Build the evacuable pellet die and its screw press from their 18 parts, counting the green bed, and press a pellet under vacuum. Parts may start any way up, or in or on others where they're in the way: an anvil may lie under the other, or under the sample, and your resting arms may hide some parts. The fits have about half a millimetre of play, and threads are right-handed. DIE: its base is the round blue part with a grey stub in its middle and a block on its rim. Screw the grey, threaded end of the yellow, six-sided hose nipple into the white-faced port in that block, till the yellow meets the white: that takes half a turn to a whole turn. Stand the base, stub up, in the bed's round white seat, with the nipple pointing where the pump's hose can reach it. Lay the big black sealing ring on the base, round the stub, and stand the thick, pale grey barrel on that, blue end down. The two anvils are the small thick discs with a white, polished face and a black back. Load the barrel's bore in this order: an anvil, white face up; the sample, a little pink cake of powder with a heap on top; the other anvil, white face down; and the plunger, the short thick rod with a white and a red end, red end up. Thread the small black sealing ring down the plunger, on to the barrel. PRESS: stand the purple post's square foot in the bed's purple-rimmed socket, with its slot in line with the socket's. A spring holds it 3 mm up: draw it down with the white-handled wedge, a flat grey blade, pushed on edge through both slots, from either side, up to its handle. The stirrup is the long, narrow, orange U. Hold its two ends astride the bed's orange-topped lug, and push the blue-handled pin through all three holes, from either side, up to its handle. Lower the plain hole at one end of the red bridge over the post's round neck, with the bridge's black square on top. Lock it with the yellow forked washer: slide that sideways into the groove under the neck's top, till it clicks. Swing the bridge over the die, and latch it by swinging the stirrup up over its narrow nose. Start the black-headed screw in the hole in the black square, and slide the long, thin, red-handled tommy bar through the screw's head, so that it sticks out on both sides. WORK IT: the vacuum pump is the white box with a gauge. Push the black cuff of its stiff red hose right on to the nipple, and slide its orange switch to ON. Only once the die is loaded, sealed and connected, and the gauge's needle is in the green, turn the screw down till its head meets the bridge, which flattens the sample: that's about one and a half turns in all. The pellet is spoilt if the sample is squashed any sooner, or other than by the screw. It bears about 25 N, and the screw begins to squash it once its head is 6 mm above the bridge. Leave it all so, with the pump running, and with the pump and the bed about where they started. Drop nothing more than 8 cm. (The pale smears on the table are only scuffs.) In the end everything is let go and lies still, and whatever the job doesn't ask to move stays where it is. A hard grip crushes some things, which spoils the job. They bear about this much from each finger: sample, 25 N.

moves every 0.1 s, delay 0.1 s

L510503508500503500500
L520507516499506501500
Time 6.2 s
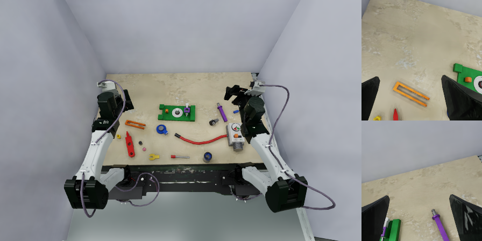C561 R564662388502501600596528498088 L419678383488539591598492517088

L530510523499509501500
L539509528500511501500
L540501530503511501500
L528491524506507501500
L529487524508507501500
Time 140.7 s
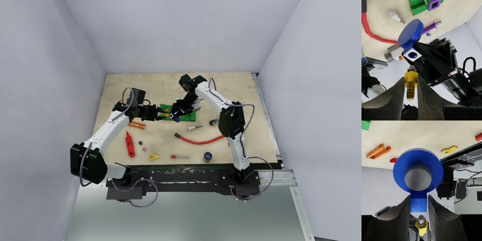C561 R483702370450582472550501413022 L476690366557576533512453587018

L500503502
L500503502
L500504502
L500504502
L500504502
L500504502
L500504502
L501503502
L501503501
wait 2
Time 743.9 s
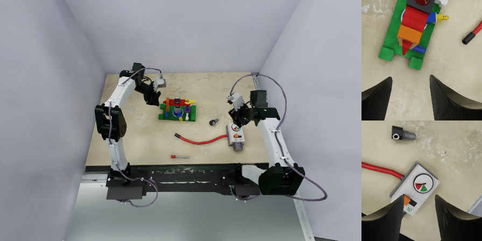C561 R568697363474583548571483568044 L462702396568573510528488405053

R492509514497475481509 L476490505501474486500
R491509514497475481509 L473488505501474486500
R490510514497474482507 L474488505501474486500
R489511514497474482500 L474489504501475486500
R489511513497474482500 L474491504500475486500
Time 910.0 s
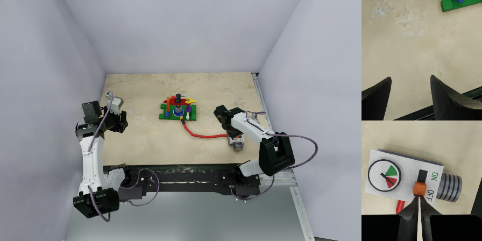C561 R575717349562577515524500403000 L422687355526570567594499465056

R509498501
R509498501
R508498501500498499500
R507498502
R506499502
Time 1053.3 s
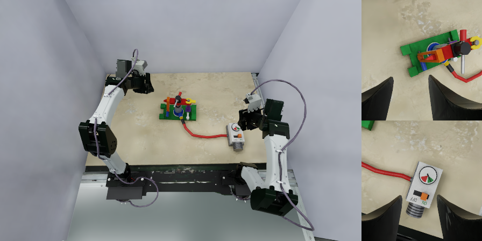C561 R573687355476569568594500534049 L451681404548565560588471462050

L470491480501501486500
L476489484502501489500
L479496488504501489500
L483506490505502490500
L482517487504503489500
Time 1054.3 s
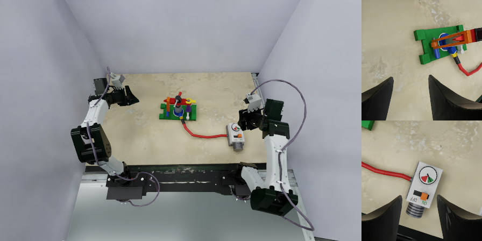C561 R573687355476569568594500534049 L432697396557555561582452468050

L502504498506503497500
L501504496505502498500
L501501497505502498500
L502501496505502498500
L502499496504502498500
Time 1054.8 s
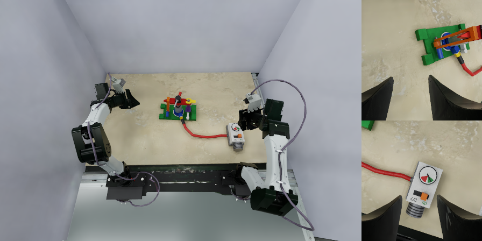C561 R573687355476569568594500534049 L431703395558553562581451467050

L502498496504502498500
L502496497504502498500
L503496496503502498500
L503496496503503498500
L503496495503503498500
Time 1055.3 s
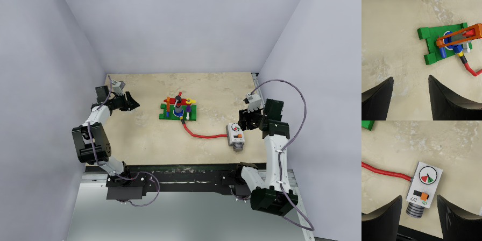C561 R573687355476569568594500534049 L431705394558552563580451466050

L503496495503502498500
L503496495502502498500
L504494496502502499500
L504491498502502499500
L504491498502502499500
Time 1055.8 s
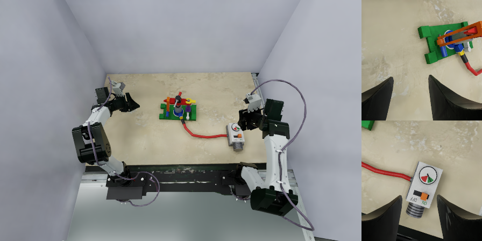C561 R573687355476569568594500534049 L431706394558551563580451466050

L504491497502502499500
L504491497502502499500
L504491497502502499500
L504491497502502499500
L504491497502502499500
L504492498502502499500
L503494498
L502498498
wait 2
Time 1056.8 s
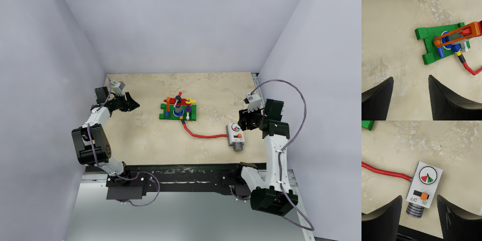C561 R573687355476569568594500534049 L431704394559550564580451464050

hold
hold
hold
hold
hold
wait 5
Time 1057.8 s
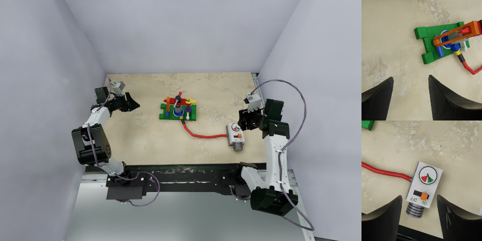C561 R573687355476569568594500534049 L431704393560550563579451464050

done
